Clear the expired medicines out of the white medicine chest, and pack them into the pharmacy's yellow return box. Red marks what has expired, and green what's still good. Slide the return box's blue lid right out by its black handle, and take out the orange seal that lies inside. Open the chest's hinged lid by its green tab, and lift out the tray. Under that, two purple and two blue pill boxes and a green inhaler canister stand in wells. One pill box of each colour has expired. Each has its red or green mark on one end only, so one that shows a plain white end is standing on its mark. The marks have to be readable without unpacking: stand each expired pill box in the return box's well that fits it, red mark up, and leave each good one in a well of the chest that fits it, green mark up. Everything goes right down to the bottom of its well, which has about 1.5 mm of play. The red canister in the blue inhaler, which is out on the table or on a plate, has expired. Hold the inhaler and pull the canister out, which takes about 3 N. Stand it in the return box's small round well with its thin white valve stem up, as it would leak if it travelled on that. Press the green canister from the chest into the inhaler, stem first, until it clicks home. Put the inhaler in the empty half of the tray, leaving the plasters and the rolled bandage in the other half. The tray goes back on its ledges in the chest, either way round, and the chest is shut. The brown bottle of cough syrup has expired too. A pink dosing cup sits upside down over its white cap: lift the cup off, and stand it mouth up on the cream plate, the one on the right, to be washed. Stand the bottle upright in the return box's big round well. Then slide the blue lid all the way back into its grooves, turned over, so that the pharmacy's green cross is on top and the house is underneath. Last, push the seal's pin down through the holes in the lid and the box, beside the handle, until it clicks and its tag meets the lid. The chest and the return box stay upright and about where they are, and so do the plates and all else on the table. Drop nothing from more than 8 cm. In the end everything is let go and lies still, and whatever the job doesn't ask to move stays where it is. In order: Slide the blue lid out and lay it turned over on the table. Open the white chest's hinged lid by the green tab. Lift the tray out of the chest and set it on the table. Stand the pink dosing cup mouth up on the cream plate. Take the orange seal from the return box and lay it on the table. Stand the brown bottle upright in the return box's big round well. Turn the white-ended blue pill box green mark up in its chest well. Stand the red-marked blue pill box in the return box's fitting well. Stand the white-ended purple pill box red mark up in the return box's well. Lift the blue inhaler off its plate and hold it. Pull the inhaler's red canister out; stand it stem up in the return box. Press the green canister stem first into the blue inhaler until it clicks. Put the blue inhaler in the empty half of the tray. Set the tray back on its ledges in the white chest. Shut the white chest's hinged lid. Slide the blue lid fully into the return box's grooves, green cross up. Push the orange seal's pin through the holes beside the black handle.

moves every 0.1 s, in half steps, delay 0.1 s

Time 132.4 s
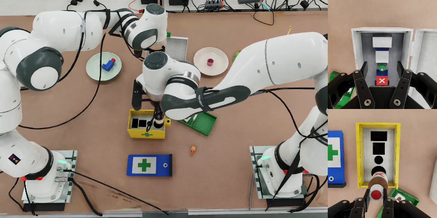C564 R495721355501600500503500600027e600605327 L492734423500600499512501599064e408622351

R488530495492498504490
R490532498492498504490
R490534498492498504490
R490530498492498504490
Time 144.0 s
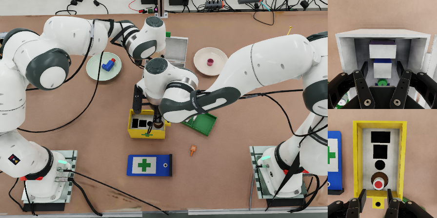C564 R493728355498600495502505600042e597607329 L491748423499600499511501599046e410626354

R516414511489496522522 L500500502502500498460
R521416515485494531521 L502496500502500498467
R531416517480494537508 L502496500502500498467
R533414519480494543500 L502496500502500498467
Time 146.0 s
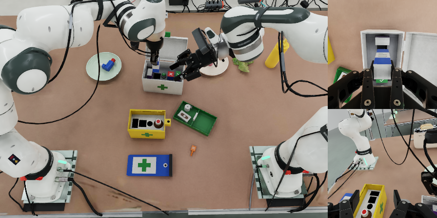C564 R508689387412540475480517597064e628598323 L490717423499600502510498599033e404616346

R533518570507514532500 L500446492495502480490
R526518557505512526500 L498456492495502480490
R529522565505514528500 L494460490497502470490
R531522571507516530500 L491460486500502460490
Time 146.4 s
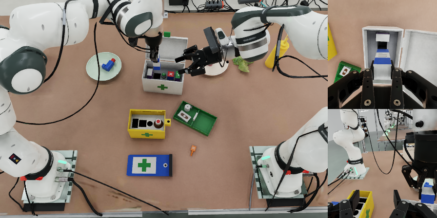C564 R512691397405526483485510598064e625599328 L491713423506600500508499600033e401614344

R526520557505512526500 L487462485500502464490
R531524563507514528500 L479460481502502460490
R531524569507516530500 L481456479502500454490
R523522565507516528500 L481454479502500446490
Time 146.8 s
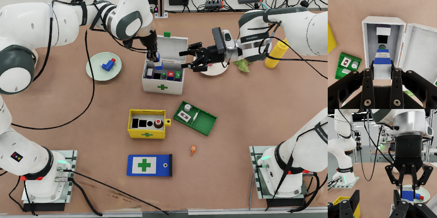C564 R516692407401510492493503600064e621601334 L492712422526596499507499600033e395609341

R514524557505514522500 L475454481504500444490
R490520536503508512500 L471454483506498444490
R469512519502502506500 L471454485506496446490
R468504509 L475454485506496446490
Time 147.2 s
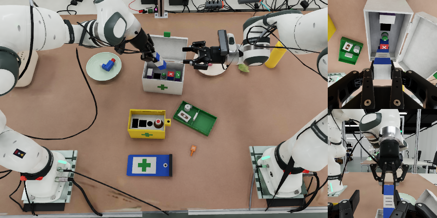C564 R518695414400500500500499600064e617604340 L490709419553585498505500600033e389605336

R474502501 L477452487506496446490
R484504499 L478450491508496446490
R492506498 L480450491508496446490
R494508498 L482446489506498446490
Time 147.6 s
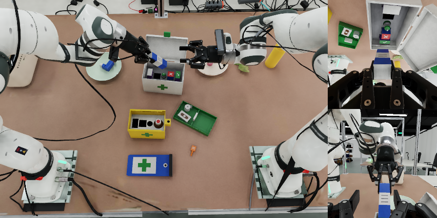C564 R515694414400499499499499600064e615604341 L488707417576565499501500600033e385603333

R494508498 L485442487506498444490
R496508500 L486438491507498442490
R496506500 L486438493507498440490
L484438495507496440490
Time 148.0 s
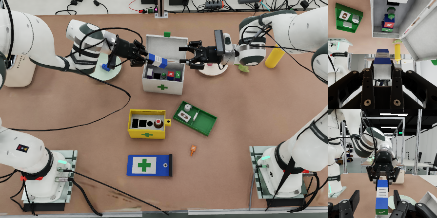C564 R514695414400500498498499600064e615605342 L487705415589545499501501600033e383603333

L484438499507496440490
L486442503507494442490
R502496502 L488448509507494442490
L495456516506494450490
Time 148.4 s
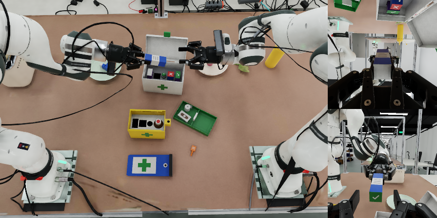C564 R514695414400500499499499600064e614605342 L485700411598520498501503600033e381604336

L503462520508494456490
L511466527509492468490
L517468527509492478490
L519468529511492484490
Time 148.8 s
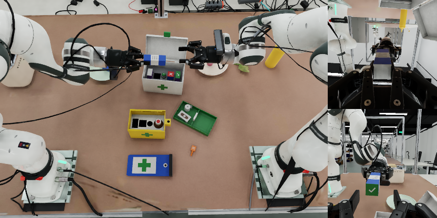C564 R514695414400500499499500600064e614605342 L485699410600506498501505600033e381606340

L523464529511492488490
L527464529511494488490
L525466529511494488490
L519468531510494490490
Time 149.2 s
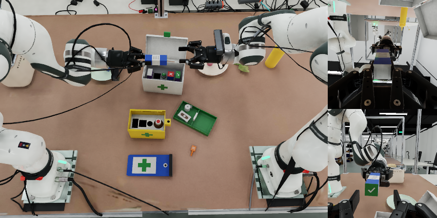C564 R514695414400500499499500600064e614605342 L487699409600504498502505600033e381606341

L515472533510492490490
L513472533510492490490
L513472533510492490490
L513474533510494490490
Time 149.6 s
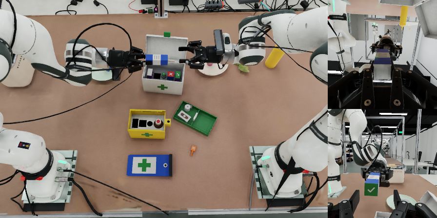C564 R514695414400500499499500600064e614605342 L488697411600503500500503600033e382606342

L511478527508496492490
L507484518506498494490
L504492510
hold
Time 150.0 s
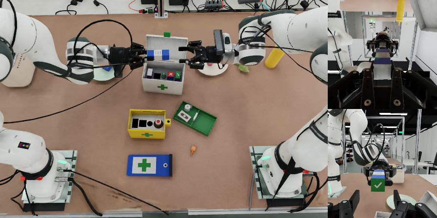C564 R514695414400500499499500600064e614605342 L489695414600500501499500600033e382606342

hold
hold
hold
hold
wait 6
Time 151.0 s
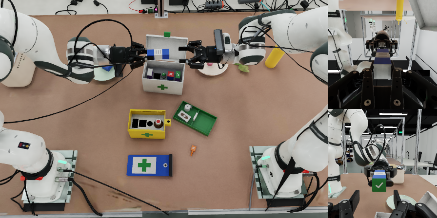C564 R514695414400500499499500600064e614605342 L489695414600500501499500600033e382607343

R486502499
R470500501
R452498502500498496500
R440498507
R433504513
R433508515502502496500
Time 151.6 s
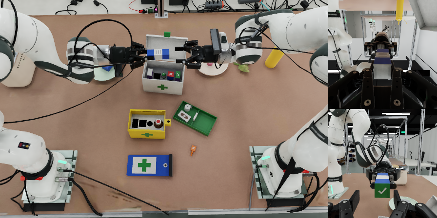C564 R508692412400500496496499600064e613605341 L489695414600500501499500600033e382607343

R437516517
R439522519
R453526522500506498500
R467526523498506498500
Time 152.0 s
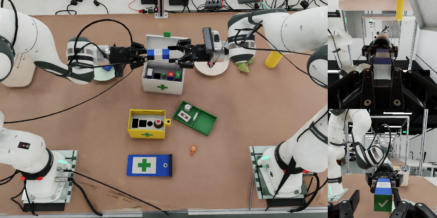C564 R501691412400501495495498600064e611605341 L489695414600500501499500600033e382607343

R479524521498506498500
R485522521500506498500
R487518519500506498460
R487518519500504498460
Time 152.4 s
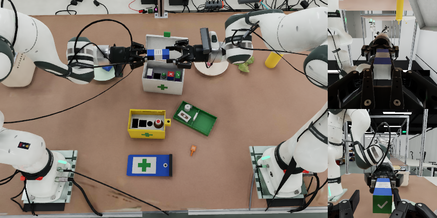C564 R500692413400501496496499600063e609606342 L489695414600500501499500600033e382607343

R487518515500504498460
R490514510500502498460
R490510500500500498467
R494508500502500498467 L502494498
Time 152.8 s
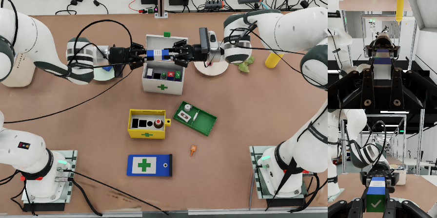C564 R499694415400501498498499600033e608607343 L488696414600500502498501600033e382607343

R496506498502500498467 L504492498
R496506498 L506492496
R498506498 L506492496
R498506498 L506492496
R498506498 L506492496
R498506496 L506492496500500500527
R498506496 L506494496500500500527
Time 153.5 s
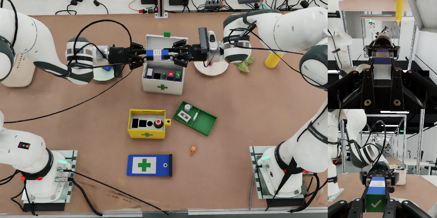C564 R499694415400501498498499600033e608607343 L488696414600500502498500600033e382606342

R498506496 L506494496500500500527
L504498498500500500519
R504490504 L496510508498498502506
R510484510 L489520514496496502500
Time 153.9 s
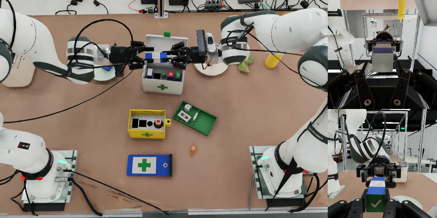C564 R497697413400504497497498600033e607607343 L490692412600499500500498600060e382606341

R510482508 L489522514496496502500
R510486506 L489520512
R510488502 L494518508
R508490498 L498514506
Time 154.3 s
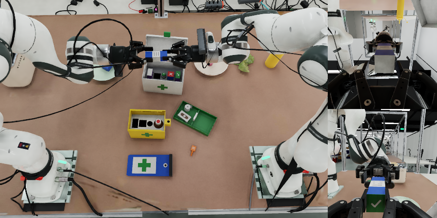C564 R498696415400504498498498600033e607607343 L489694413600500501499500600060e382606341

R506490494 L500510504
R504492494 L502506504
R508492492496498494490 L476502503
R512492493497498486490 L452498502
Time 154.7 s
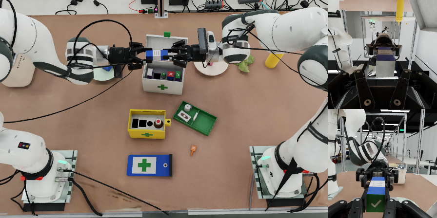C564 R498695415400502498498498600033e608607343 L488695414600500502498501600060e381606342

R522490491493496470490 L426496499502500500500
R529488487492494456490 L408494490502504502500
R533482487492494448490 L413494482503506512514
R530476489494496446490 L423488477505506520514
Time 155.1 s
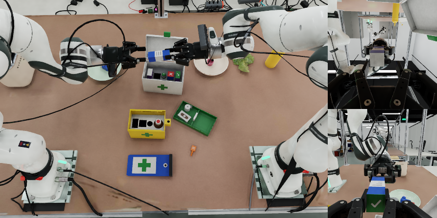C564 R503694414403522494495502600033e613604338 L476698417600502504496501600066e379605341

R528476493494498446490 L435484475505508532514
R528482495494498446490 L441486475506508544500
R524490499494500446490 L441488479506506554500
R518494505496500446490 L437490483505504558500
